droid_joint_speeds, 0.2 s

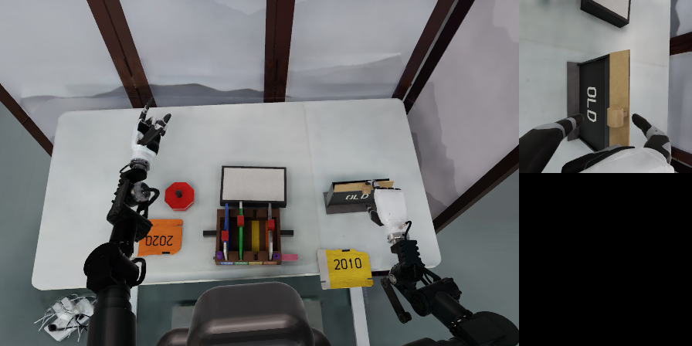R joints 29 -57 26 93 -96 -36 -19, 461 -332 166, 51 37 -77, 82 6 57, 53, tips -33 120 188, -38 187 193, -34 130 137, -57 132 135, -75 133 133. L joints -62 5 -38 -12 -14 -13 -11, 678 241 270, 58 -45 68, 79 50 -35, 92, tips 55 103 187, 57 208 184, 48 129 136, 70 131 131, 89 132 128. Camera 1 -12 1275, 43 -2 -90, -1 -100 2

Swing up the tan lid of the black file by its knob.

[-0.41, 0.16, 0.30, -0.07, -0.28, -0.16, 0.02, 0.43, 0.000, 0.000, 0.000, 0.000, 0.000, 0.000, 0.000, 0.000, 0.000, 0.000, 0.000, 0.000, 0.000, 0.000, 0.000, 0.00, 0.00, 0.00, 0.00, 0.00, 0.00, 0.00, 0.00, 0.000, 0.000, 0.000, 0.000, 0.000, 0.000, 0.000, 0.000, 0.000, 0.000, 0.000, 0.000, 0.000, 0.000, 0.000]
